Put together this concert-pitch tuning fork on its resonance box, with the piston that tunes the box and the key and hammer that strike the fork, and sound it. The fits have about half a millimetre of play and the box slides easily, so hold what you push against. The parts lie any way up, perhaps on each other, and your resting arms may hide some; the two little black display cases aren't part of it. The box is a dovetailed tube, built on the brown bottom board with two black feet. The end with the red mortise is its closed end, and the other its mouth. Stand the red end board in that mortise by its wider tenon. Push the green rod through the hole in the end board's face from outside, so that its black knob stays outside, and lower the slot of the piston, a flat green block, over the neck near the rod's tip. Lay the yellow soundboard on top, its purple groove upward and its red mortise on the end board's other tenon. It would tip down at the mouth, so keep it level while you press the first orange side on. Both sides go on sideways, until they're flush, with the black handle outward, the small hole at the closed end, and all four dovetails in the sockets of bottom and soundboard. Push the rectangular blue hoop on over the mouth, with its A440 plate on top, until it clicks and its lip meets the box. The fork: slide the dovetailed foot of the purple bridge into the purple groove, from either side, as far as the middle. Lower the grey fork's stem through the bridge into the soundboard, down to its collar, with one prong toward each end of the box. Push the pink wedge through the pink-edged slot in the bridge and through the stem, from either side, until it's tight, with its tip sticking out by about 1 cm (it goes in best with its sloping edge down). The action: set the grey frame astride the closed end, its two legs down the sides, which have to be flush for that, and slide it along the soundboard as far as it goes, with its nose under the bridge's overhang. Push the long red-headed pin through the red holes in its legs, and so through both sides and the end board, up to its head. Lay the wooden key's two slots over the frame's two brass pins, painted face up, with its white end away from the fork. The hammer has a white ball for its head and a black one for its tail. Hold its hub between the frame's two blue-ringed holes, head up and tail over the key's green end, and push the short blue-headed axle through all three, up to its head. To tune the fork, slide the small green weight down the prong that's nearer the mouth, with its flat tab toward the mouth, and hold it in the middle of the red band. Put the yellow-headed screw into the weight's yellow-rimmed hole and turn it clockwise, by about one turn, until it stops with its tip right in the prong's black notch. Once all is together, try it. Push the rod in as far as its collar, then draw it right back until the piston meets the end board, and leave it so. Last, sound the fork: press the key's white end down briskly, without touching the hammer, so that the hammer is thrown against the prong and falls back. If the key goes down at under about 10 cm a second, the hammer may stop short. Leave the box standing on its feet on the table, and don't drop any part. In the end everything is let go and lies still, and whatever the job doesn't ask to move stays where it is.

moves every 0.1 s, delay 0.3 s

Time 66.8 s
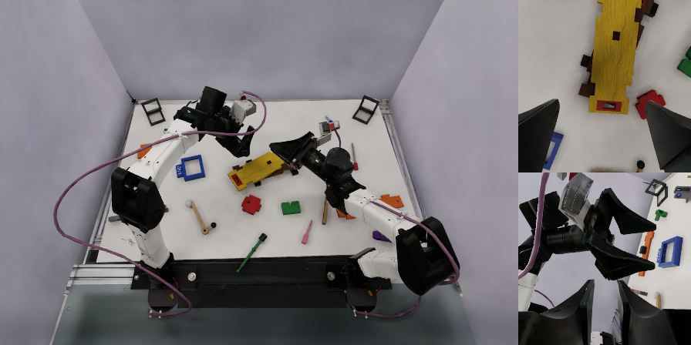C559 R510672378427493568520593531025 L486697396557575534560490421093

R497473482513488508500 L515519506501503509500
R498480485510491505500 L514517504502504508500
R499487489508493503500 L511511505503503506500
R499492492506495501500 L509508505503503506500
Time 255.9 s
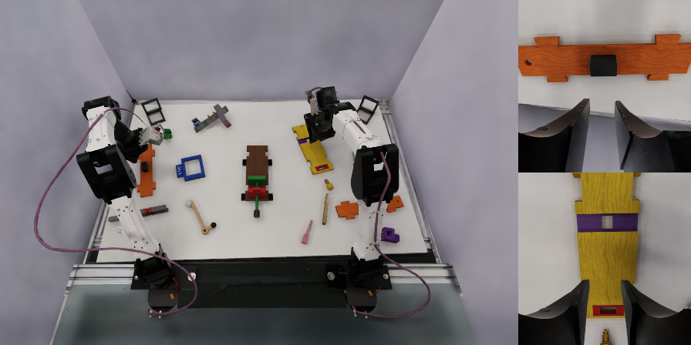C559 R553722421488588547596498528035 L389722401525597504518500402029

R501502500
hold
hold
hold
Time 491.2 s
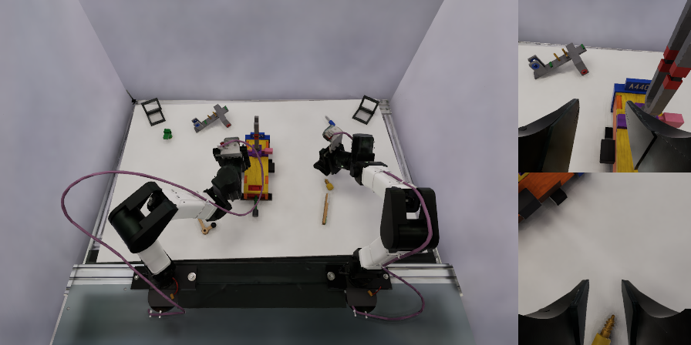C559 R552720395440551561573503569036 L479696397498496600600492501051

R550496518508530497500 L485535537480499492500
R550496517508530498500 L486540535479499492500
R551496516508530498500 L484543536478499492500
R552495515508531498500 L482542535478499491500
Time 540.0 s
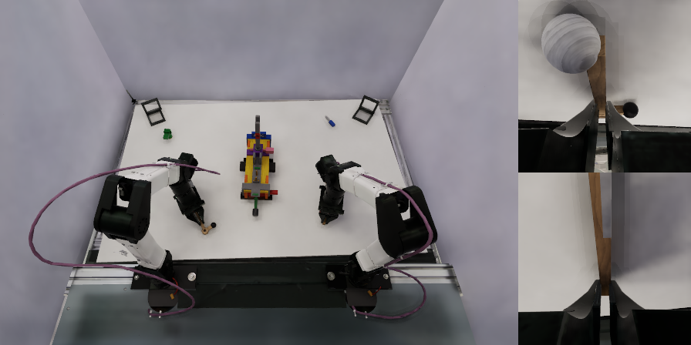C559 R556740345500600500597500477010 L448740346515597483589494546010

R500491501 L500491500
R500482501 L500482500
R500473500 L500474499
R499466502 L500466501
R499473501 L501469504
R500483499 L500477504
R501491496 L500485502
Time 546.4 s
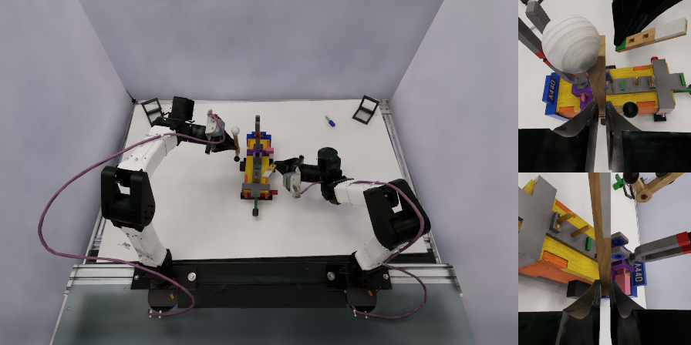C559 R511710383405519526499417555010 L482691391596527500494520402010

R480478491535486507492
R480481491535487507492
R480483492535487508492
R481489496527490507492
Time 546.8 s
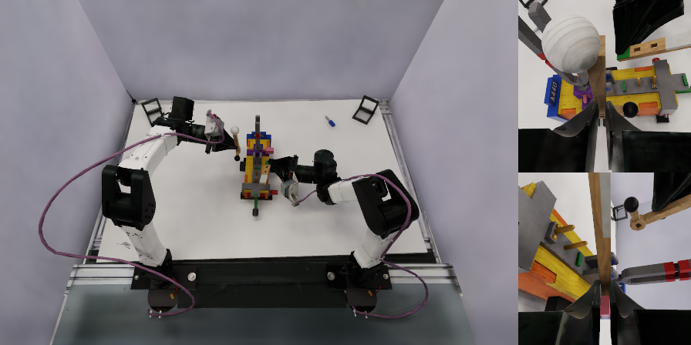C559 R506709383402510518496406533010 L483691392597526499493521403010

R485493500520494505492
R488492501514496504492
R490492502511498504492
R491496502508498503492
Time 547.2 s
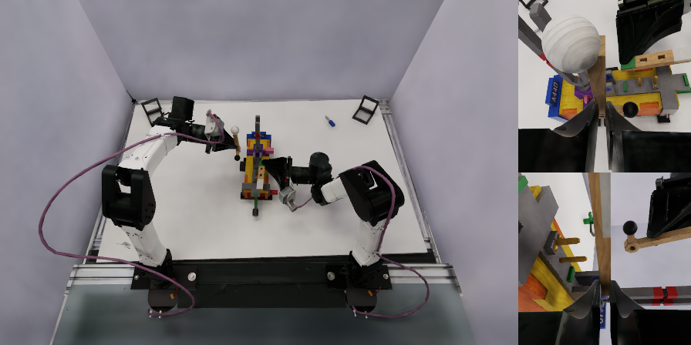C559 R501709382401504510497401511010 L483691392597526499493522403010

R492500501506498502492
R493501502505499502492
R493500502505499502492
R494499501505499502492
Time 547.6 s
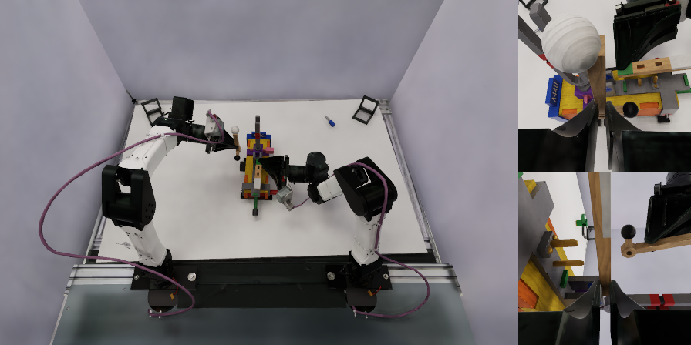C559 R498709384400502508499400504010 L483691392597526499493522403010

R495497499505499502492
R497495498505499502492
R497495497505499502492
R497495497505499502492
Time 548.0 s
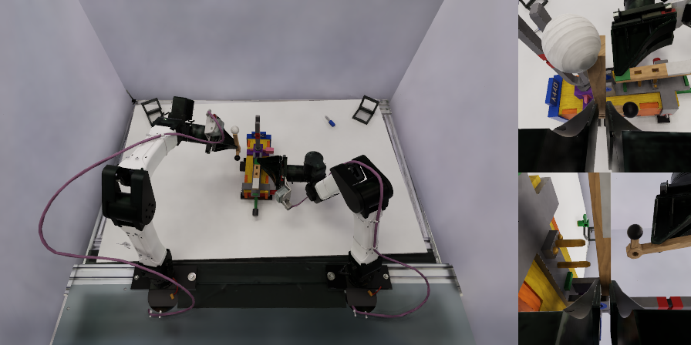C559 R497710385400502508498400504010 L483691392597526499493522403010

R497496497504499502492
R497497498504499502492
R499498499
hold
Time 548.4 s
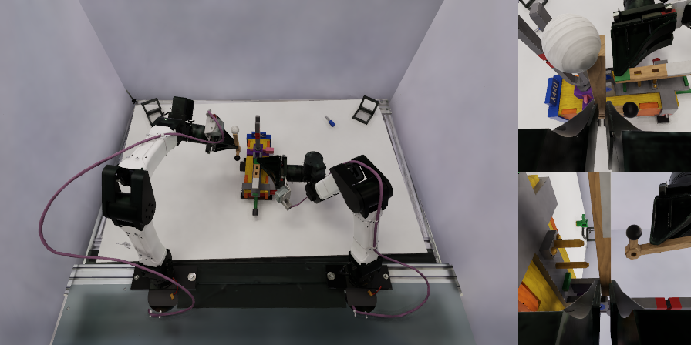C559 R497710385400501508499400502010 L483691392597526499493521403010

R500498500
hold
hold
hold
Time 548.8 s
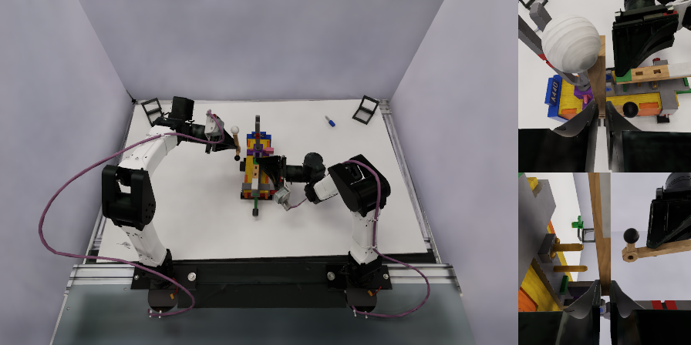C559 R496709385400500507500400499010 L483691392597526499493521403010

hold
R501503500
R501505500
R501507500498500499492
R502509500
R502507500
R502506500
R502505500
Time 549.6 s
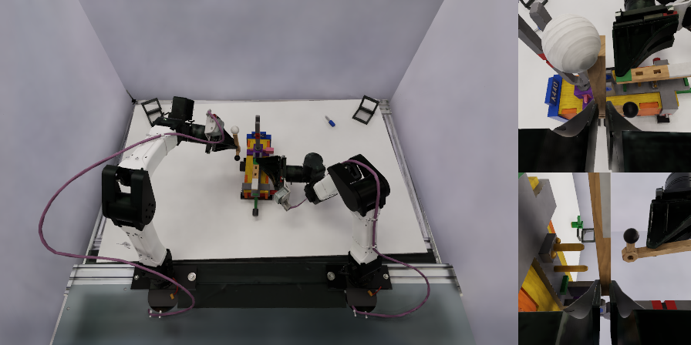C559 R496710385400500507500400499010 L483691392597526499494521403010

R502504500
R502503500
R502502500
hold
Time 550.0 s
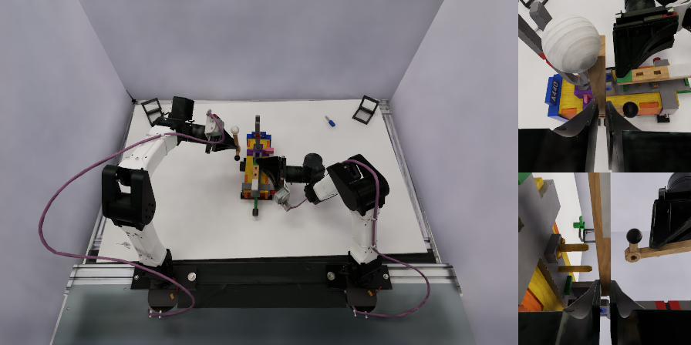C559 R496711385400500507500400500010 L483691392597526499494522403010

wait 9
R501502499
R502501499
R502502500
R502502500
R502502501
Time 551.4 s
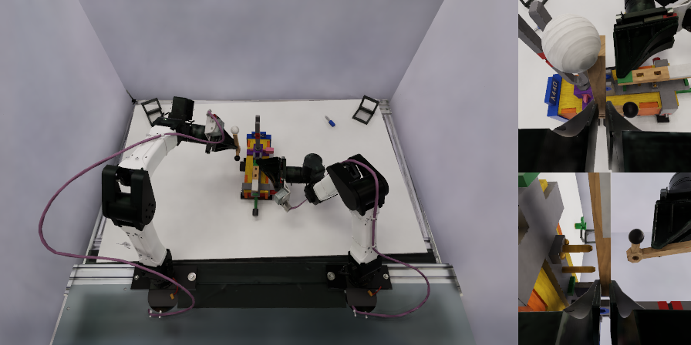C559 R496711384400500506500400501010 L483691392597526499494521402010

R502504501
R501506502
R501508502
R501508502
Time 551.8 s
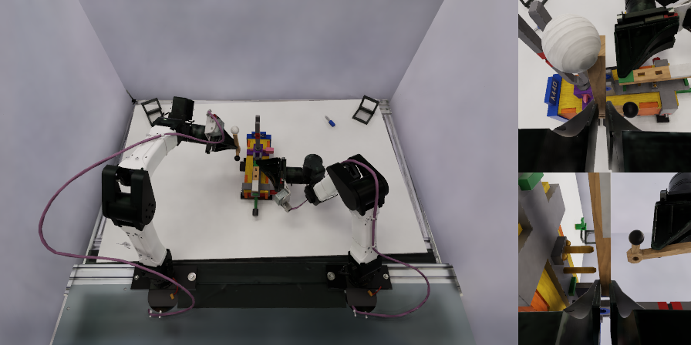C559 R496712384400500506500400500010 L483691392597526499494521402010

R501509502
R502509502
R501510502497501499491
R501510502497501498491
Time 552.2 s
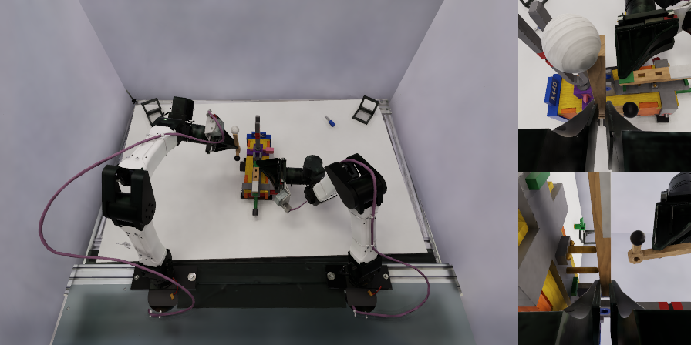C559 R496712384400499506501400498010 L483691392597526499494521402010

R501510502496501498492
R501510502496501498491
R501510501496501498491
R501510501496501498491
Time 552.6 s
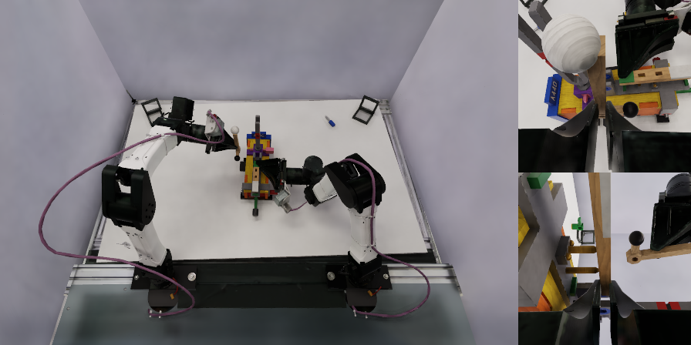C559 R496712384400498506501400497010 L483691392597526499494521402010

R501510501496501498491
R501510501496501498491
R501509501496501498492
R501508501497501498491
R501508501497501498491
R501508501497501498491
R501508501496501498491
R501508501496501499491
R501508501496500499492
R501508501496500499492
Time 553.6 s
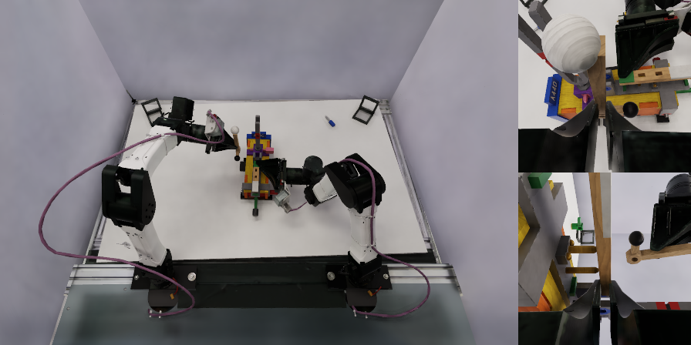C559 R496712384400498506501400496009 L483691392597526499494521402010

R501508501496500499492
R501508501496500499492
R501508501496500499492
R501505502496500499492
R501503502496500499492
R502503503496501499492
R502502504496500499492
R502504504496500499492
R502505504496500499492
R502506504496500499492
R502507504496500499492
R501508503496500499492
R502509503496501499492
R502509503496501499492
R502508503496501499492
R501509503496500498492
R502509503496501498492
R502509503496501498492
R502509503496501498492
R502509503496501498492
R502509503496501498492
R502509503496500498492
R502509503496500498492
R501509503496501498492
R502509503496501498492
R502509503496500498492
R502505503496500498492
R502502504496501498492
R502500504496501498492
R503497504496501499492
R503497504497501499492
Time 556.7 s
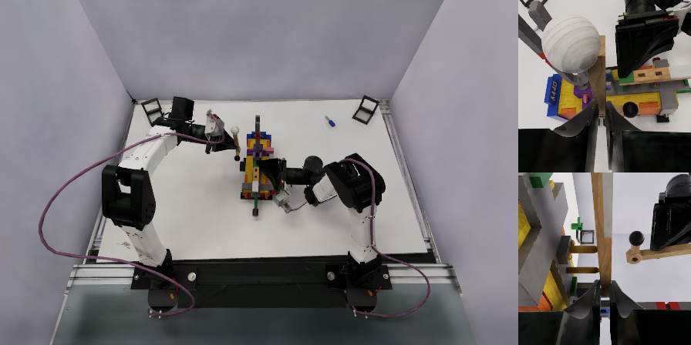C559 R496712384400498506501400496009 L483691392597526499494521402010

R502497504
R502497504
R502497504
R502497504
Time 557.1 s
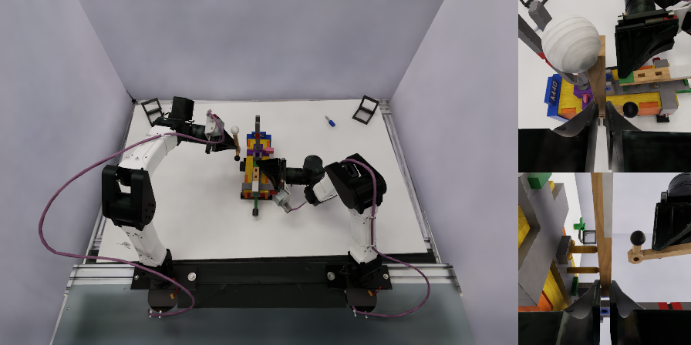C559 R496712384400499506500400498009 L483691392597526499494521402010

R503497504
R502497504
R502497504
R503497504
R502497504
R502497504
R502497504
R502497504
R502493505
R502489505
R502491505
R502492505
R502491505
R502491505
